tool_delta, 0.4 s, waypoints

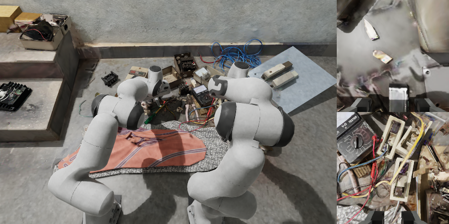R 357 933 713, 0 100 0, 98 0 -20, 17. L -54 1115 865, -1 100 -1, 92 1 38, 46. Camera 1141, 2 83 56, 100 -3 0

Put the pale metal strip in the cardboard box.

R500500500500500500502 L503505509500501500502
